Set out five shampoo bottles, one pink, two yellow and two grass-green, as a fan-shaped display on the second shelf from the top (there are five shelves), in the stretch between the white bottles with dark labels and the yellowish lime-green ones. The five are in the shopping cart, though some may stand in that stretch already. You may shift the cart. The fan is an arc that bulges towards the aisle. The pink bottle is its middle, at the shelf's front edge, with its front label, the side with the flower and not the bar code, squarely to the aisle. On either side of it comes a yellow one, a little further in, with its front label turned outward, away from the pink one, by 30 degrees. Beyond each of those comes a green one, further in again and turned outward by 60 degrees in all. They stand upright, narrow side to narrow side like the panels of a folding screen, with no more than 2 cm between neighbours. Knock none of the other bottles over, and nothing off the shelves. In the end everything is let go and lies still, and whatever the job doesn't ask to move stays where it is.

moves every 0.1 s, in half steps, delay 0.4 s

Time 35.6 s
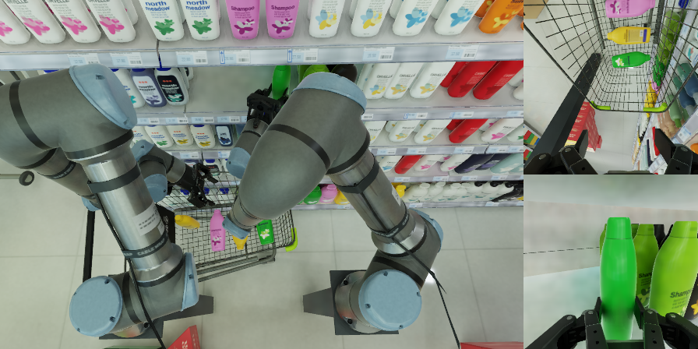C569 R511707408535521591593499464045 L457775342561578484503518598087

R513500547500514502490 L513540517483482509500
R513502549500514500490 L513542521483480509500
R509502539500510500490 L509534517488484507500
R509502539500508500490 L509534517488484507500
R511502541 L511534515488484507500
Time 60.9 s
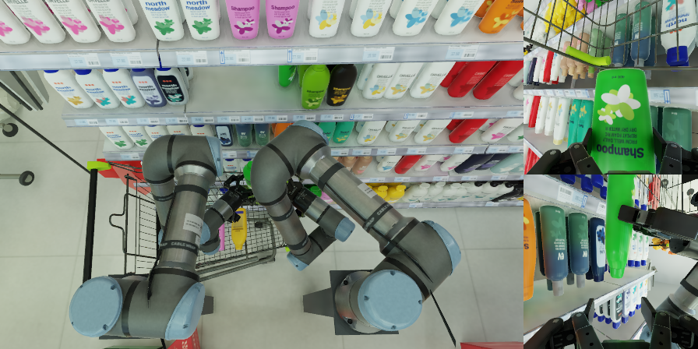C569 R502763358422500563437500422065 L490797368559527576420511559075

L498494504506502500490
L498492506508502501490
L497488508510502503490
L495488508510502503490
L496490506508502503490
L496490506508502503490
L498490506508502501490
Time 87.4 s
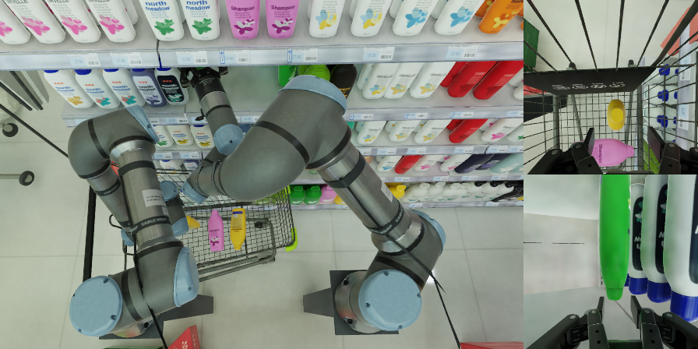C569 R448685422464501593407501464039 L400850345485599500491499600073

R507496452
R507496450
R507496450500498500500
R507496450
R507496450500496500500
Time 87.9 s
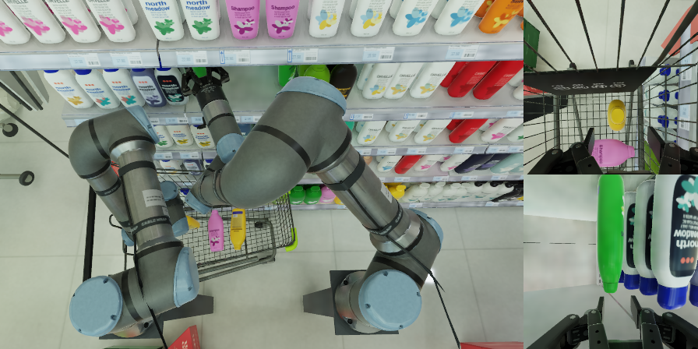C569 R449685415462502593407501462039 L400850345485599499491499600073

R509496451
R509496451
R509496451
R507494450500496502500
R507494450
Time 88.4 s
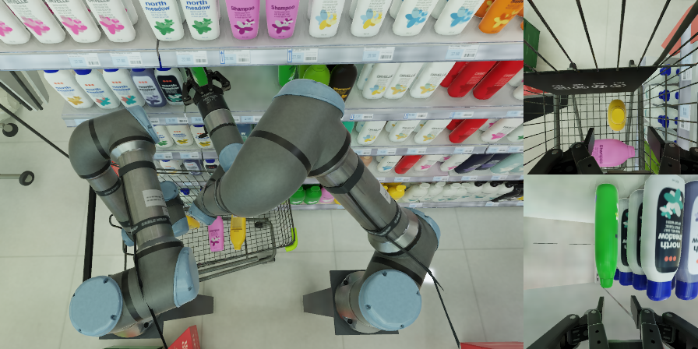C569 R450685407461502592408502461039 L400851345485599499491499600073

R507494450
R507496450
R507496450502498500500
R507496450
R507496454502496500500
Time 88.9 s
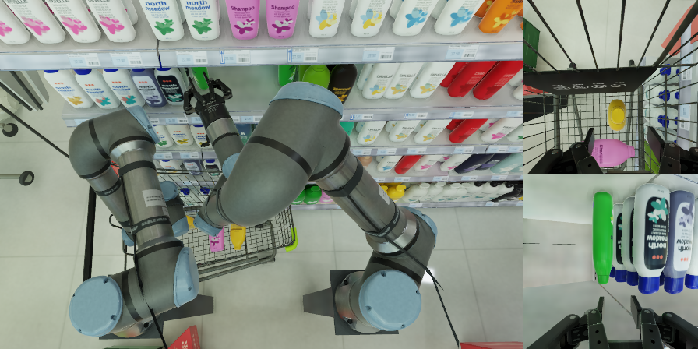C569 R452685400459502591409501459039 L400851345485599499491499600073

R507496456
R507496460
R506496464
R506496470
R506496474
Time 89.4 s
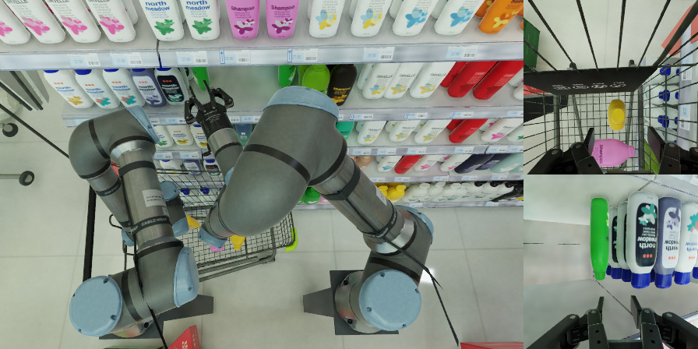C569 R452685393458501591409501458039 L400851345485599499491499600073

R506496476
R504496476
R503496478
R503496480500498500500
R503496482
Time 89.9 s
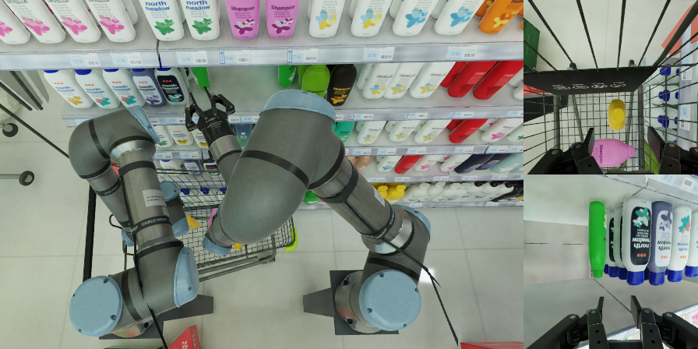C569 R453685388457501590410502457039 L400851345485599499491499600073

R503494484500498500540
R503492486500498500540
R503490488500500502540
R503488490500500502540
R503488492500500502537
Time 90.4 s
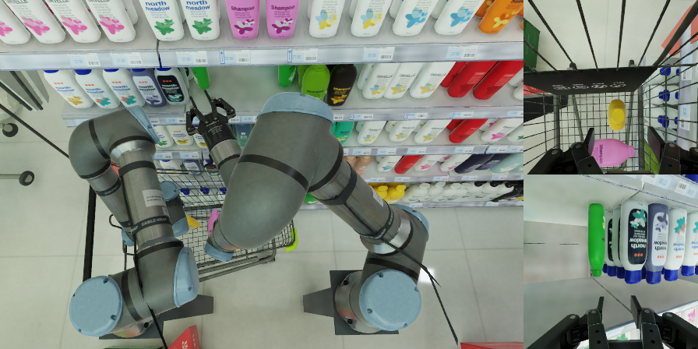C569 R454685385457501590410502457039 L400851345485599499491499600073

R503488492500500500523
R503490492500500500509
R503490492500500500508
R501492492
R500492494
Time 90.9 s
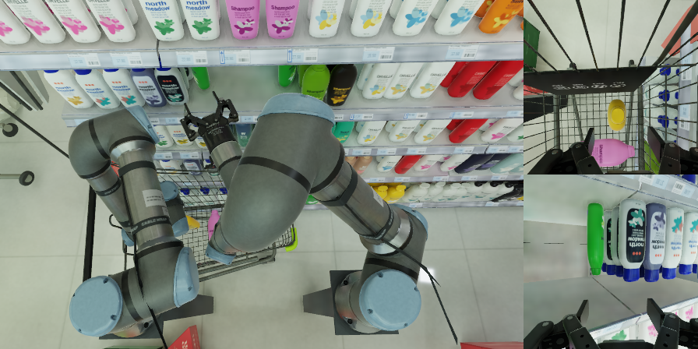C569 R454684383456501590410501456079 L400850345485599499491499600073

R500492494
R502492494
R502492494
R502492494
R502492494
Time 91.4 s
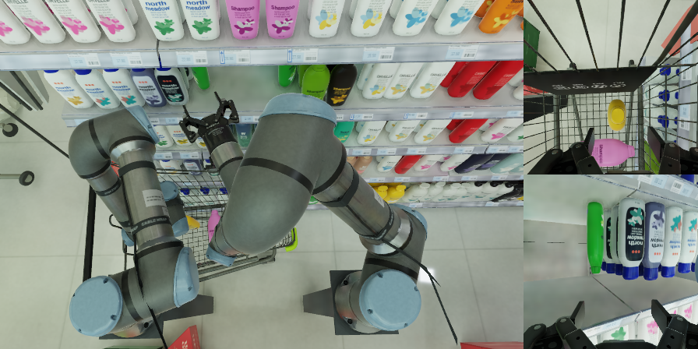C569 R454683382456501590410501456087 L400850345485599499491499600073

R500492494
R500494496
R500496498
R500496498
hold
